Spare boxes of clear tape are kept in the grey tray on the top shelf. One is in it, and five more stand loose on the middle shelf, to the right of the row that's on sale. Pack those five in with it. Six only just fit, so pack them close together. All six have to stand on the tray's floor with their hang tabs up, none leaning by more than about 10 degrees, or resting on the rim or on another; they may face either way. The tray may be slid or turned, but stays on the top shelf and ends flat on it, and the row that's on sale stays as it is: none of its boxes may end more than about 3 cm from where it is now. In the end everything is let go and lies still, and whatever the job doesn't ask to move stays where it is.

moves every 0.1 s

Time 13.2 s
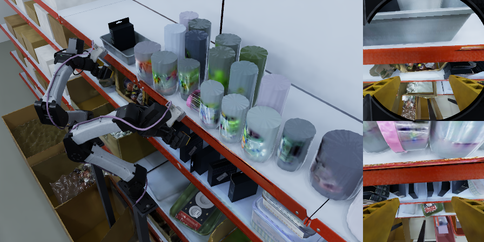C541 R498708470564555553562502422095 L410702576565553554563501422094

R497505503500499500473 L501494501501500499473
R493510507499498500473 L501488501501500498473
R485525515498495501486 L503471503503500496486
R479536521498493500500 L505454504506500493500
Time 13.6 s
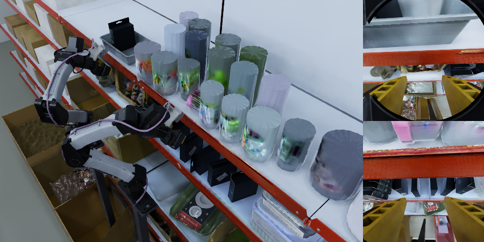C541 R494713474560557556567502426068 L411699577566552555563502423068

R478546524499493499500 L508435504508500489500
R482549525500495498500 L510426503509501487500
R489546527502497496500 L511422501509501486500
R495541530504500495500 L510424501508502485500
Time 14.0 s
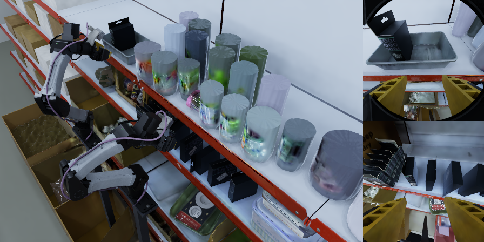C541 R483733485547561564580502440068 L412677580569539561565503424068

R498535535507502494500 L509435499507502486500
R499530541510504493500 L508444498506502488500
R502520543510507493500 L507460497504502491500
R504511543511509493500 L505469497504502493500
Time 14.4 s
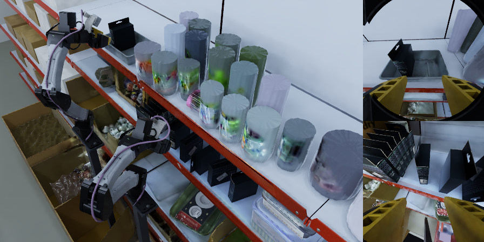C541 R477749497541561568586500448068 L414662581572529562565501424068

R510499536510511494500 L504481496503502495500
R511493527510511495500 L503487496503502496500
R512486517511509496500 L503489496503502497500
R510486509509507497500 L503489495503503497500
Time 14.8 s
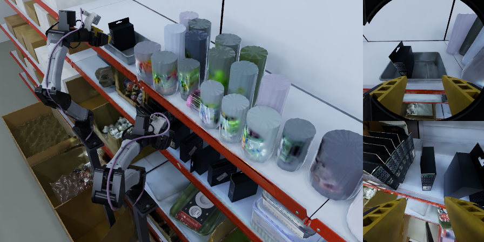C541 R478750505547557568583499444068 L414661581573529562565499424068

R506489505507505498500 L503489496503503497500
R504493502505503498500 L503489496504502497500
R503495502504503498500 L502489496504502498500
R503496502503502499500 L502489496504502498500
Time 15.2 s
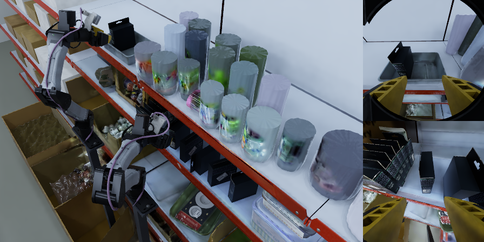C541 R479749506548555568582500442068 L415660581574528561564498423068

R503497501503502499500 L501490497504501498500
R503497501502502499500 L502490496504502498500
R502497501502502499500 L502490496504502498500
R502497501502502499500 L501490497504502498500
R503497501502502499500 L502490496504502498500
R502497501 L502490496504502498500
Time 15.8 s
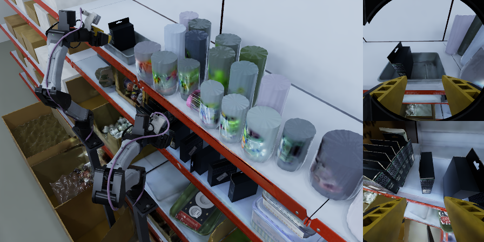C541 R479749506549554568581500442068 L415660581574528561564498423068

R502497501 L502490496504501498500
R502497501 L501490497504501498500
R502497501 L501490497504501498500
R502497501 L500490497504501498500
R505502506502503499495 L501491502504501498500
R508507510501504500495 L502491508505502498500
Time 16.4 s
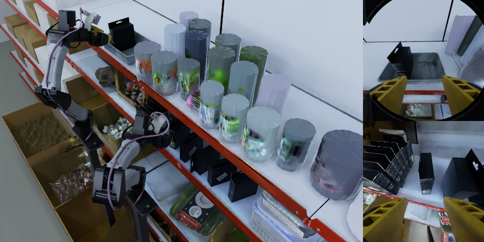C541 R479749506550554568581500441065 L415660581574527561564498423068

R513517517500506501500 L501496522505502499500
R517523522500508501500 L500501536505502500500
R520524524502508500500 L499510545504503501500
R523521525504508500500 L498514546505503501500
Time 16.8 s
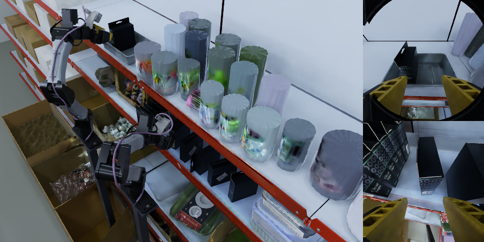C541 R482761511551562560578497437064 L414664593573529562565497424068

R524514525507506499500 L496514542506504500500
R525507528509504498500 L495512538507504500500
R520503525509502498500 L499504529509504500500
R516500522508500498500 L504501523509505500500
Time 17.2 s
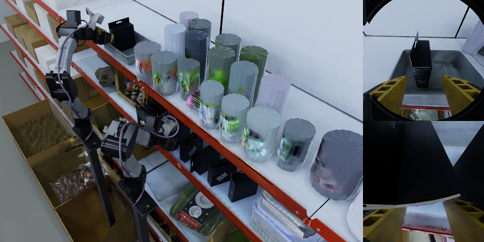C541 R489768517555561557573498432064 L412672606573531561565496425068

R509494517508498497500 L513498519508504500500
R506491512506498498500 L519497518507504499500
R504491508505498498460 L520497515506502499500
R503495504502498499460 L516497514505500499500
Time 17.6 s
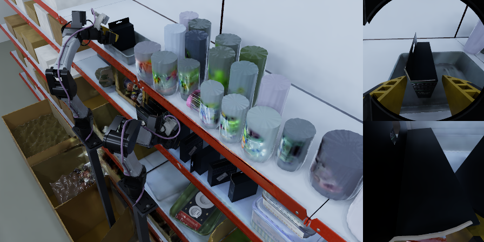C541 R491767520555558560574500432038 L417674611575529559562498422068

R503496502502498499460 L508495511504498499500
R503496502501499499469 L503493507504498499500
R503496502501499499470 L500494505503499499460
R502497502501499499470 L500495502503499499460
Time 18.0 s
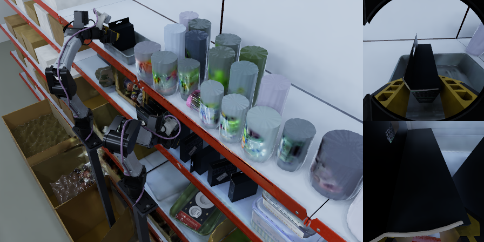C541 R491767520555558560574500433031 L418674613575528560563499422041

R502496502 L501495502502500499460
R502496502 L501495501502500499467
R502496502 L501495501502500499470
R503496502 L501495501502500499470
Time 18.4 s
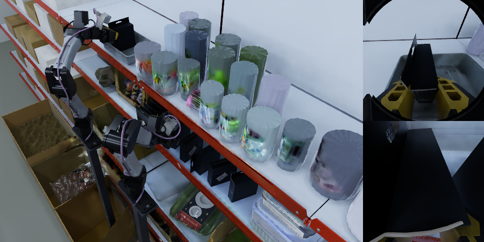C541 R491767520555558561574500433031 L418674613575528560563499422030

R502496502 L501495501503500499470
R504481505506500497490 L501495501
R506466509511500494490 L501495501
R502451505514500492490 L501495501
